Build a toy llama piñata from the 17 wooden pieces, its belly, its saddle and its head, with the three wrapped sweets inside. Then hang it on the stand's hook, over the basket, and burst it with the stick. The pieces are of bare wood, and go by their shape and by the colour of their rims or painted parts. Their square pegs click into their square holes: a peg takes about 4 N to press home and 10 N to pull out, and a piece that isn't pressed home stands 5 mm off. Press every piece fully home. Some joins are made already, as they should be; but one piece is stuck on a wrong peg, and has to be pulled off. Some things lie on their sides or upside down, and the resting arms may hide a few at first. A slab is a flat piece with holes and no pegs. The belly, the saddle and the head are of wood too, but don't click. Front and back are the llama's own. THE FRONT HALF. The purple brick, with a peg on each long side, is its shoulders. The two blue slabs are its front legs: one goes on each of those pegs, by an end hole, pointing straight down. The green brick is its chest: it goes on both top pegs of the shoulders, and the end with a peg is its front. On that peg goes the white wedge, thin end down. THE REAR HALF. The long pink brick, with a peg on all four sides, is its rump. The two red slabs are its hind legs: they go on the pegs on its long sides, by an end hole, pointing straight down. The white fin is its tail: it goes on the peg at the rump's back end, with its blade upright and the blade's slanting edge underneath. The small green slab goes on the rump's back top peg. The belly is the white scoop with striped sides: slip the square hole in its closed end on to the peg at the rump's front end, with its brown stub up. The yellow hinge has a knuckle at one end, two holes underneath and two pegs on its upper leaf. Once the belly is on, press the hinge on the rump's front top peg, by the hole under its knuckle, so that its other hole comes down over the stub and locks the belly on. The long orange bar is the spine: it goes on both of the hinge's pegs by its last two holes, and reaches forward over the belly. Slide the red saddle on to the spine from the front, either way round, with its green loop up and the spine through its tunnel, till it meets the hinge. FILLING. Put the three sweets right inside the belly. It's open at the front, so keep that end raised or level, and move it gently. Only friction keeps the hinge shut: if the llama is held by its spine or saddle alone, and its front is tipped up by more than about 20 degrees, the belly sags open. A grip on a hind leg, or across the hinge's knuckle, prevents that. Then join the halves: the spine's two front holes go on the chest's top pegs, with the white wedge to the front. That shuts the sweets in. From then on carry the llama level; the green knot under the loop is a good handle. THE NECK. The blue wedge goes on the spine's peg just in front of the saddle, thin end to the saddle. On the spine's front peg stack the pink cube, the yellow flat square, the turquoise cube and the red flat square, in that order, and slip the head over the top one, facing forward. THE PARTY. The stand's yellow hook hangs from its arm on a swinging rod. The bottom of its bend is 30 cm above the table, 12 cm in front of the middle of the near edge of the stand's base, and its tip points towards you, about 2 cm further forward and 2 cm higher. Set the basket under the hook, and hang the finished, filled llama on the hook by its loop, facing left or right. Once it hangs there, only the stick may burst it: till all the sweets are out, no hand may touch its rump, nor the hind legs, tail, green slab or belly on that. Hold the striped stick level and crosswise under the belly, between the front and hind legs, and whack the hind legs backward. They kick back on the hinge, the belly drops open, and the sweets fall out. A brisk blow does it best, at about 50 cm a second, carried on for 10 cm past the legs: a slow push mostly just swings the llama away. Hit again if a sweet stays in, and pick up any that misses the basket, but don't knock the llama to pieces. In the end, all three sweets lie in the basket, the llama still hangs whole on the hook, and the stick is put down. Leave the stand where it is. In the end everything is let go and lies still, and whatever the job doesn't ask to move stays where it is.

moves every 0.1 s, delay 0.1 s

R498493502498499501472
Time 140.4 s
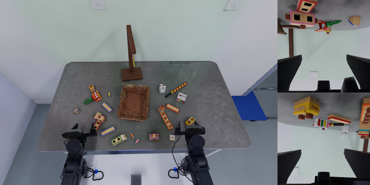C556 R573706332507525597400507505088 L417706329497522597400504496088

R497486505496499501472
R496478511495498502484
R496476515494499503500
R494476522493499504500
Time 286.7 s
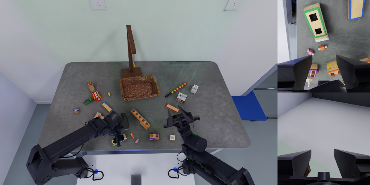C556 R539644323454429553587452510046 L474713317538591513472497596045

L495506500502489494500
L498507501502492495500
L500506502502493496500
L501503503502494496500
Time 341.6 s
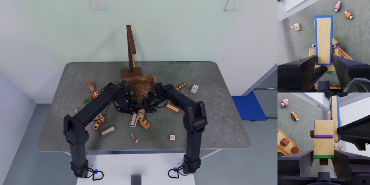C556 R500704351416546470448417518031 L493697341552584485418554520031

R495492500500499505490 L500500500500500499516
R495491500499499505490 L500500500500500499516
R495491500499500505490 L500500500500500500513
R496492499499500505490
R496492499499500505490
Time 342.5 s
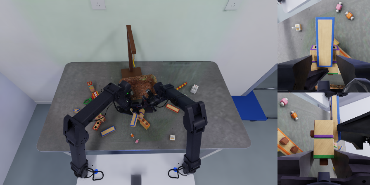C556 R500704352416546471448417518031 L493697341552584485419554520045

R521495519500508504490 L471486493506506504500
R524495519500509503490 L466496485508510506500
R519494515500507503490 L472503485507509507500
R520495515500507503490 L472506485507509507500
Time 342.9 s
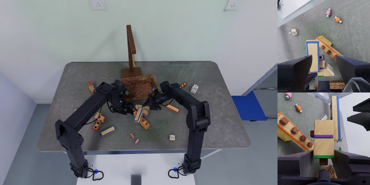C556 R509705358414547479449417524031 L483692338547587488418549530045

R523495516500508502490 L469508483508511507500
R523495515500507502490 L471507484507510507500
R511494508500504503490 L472510486508512508500
R500493502500500504490 L469514485508514509500
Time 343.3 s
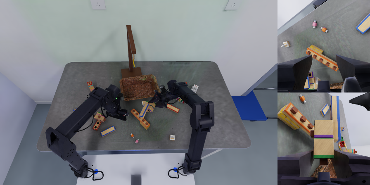C556 R519706364414549488450419529031 L473694331538592490419539544045

R494492499500499505490 L477511490506511507500
R495492500501499505490 L480514495506512507500
R495492500501499505490 L478520495507514508500
R495492500500499505490 L478525499508517510500
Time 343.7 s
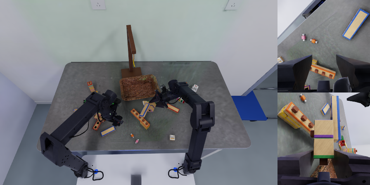C556 R519706365414549489450419529031 L463700326526596492425525561045

R495493500500500505490 L482526505508518510500
R495493500500500505490 L486529510507518510500
R495493500500499505490 L490529511506516510500
R495491500500499505490 L494521509505512507500
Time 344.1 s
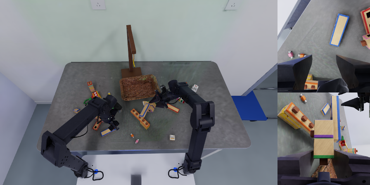C556 R519706364414549488449419529031 L458709328513599495436512576045

R495491500501499505490 L495517507503509505500
R495492500500500505490 L496516505502507504500
R495493500500500505490 L496516504501506503500
R495492499500500505490 L497513503501505502500
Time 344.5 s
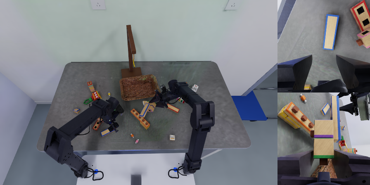C556 R519706364414549488449419529031 L457716331506600497444506583045

R495491500501499505490 L498510503501503502500
R495491500501499505490 L498509502501503502500
R495491500501499505490 L498509502501503502500
R495492500500499505490 L498509501500503502500
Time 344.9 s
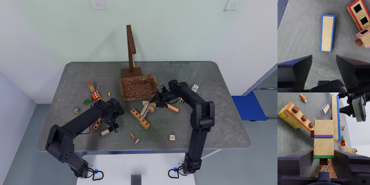C556 R519706364414549489450419529031 L456719332504600499448503585045

R495492500500499505490 L498509501500503502500
R495492500500500505490 L498506500
R495493500500500505490 L499504500
R495492500500500505490 L499502500
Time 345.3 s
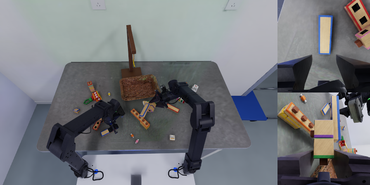C556 R519706364414549488449419529031 L455721332502600499451502587045

R495492500500499505490 L499502499
R495492500500499505490
R495491500501499505490 L499502499
R495492500501499505490
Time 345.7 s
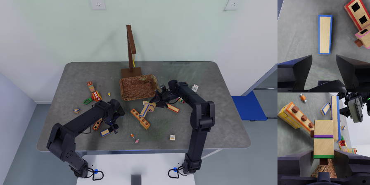C556 R519706365414549489450419529031 L455721332502600499451502587045

R495492500500500505490
R495492500500500505490
R495492500500500505490
R495492500500499505490
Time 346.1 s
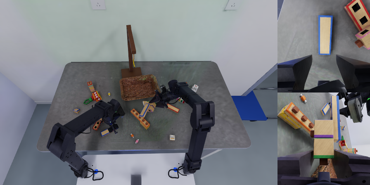C556 R519706364414549489449419530031 L455722332502600499451502587045

R495492500500499505490
R495492500501499505490
R495492500500499505490
R495492500500499505490
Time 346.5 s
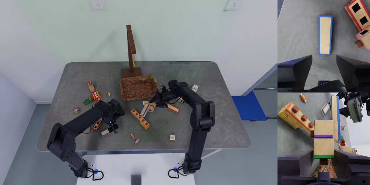C556 R519706365414549489450419529031 L455722332502600499451502587045

R495492499500500505490
R495493500500500505490
R495492500500500505490
R495491500501499505490
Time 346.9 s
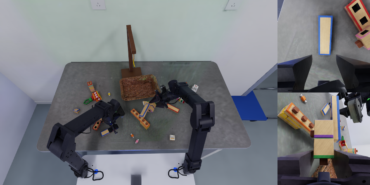C556 R519706364414549488449419530031 L455722332502600499451502587045

R495492500501499505490
R495492500501499505490
R495491501501499505490 L499507500500501501500
R495491500501500505490 L498515500501503502500
R495492500500500505490 L498518501
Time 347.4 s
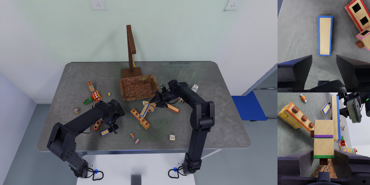C556 R519706364414549489449419529031 L455724332501600498452502587045

R495492500500499505490 L500514502
R495492500500499505490 L501509502
R495492500500499505490 L501508501
R495492500500500505490 L501508501
